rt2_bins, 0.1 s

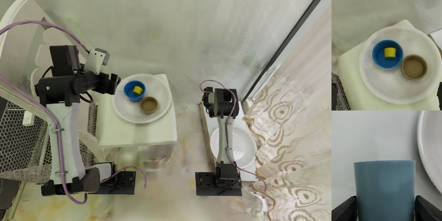R 467 -350 182, 12 -53 -84, -99 -6 -10, 51. L 291 224 747, 71 -27 -65, -35 -94 0, 90. Camera -132 20 1257, 49 -2 -87, 1 -100 2

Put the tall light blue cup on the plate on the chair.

0 126 139 145 125 135 149 142 128 128 128 128 128 128 0
